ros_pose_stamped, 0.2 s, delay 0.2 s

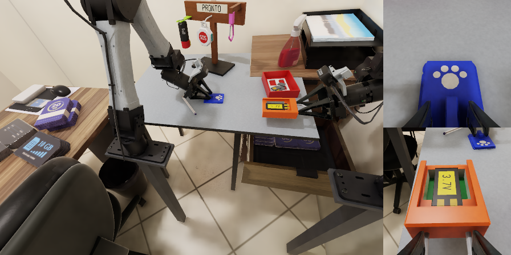R 220 -156 55, -3 91 -42, 100 3 -2, 40. L 308 156 11, 6 -84 -54, -100 -7 0, 31. Camera -241 4 438, 62 29 -73, 28 -95 -14
right_pose: {position: {x: 0.2202, y: -0.1564, z: 0.0549}, orientation: {x: -0.590, y: -0.600, z: -0.372, w: 0.391}}
right_gripper: {position: 0.0403}
left_pose: {position: {x: 0.3079, y: 0.1563, z: 0.0110}, orientation: {x: 0.643, y: -0.596, z: 0.351, w: 0.327}}
left_gripper: {position: 0.0307}

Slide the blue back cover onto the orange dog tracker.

right_pose: {position: {x: 0.2201, y: -0.1564, z: 0.0548}, orientation: {x: -0.590, y: -0.600, z: -0.372, w: 0.391}}
right_gripper: {position: 0.0000}
left_pose: {position: {x: 0.3081, y: 0.1560, z: 0.0113}, orientation: {x: 0.644, y: -0.595, z: 0.350, w: 0.329}}
left_gripper: {position: 0.0097}
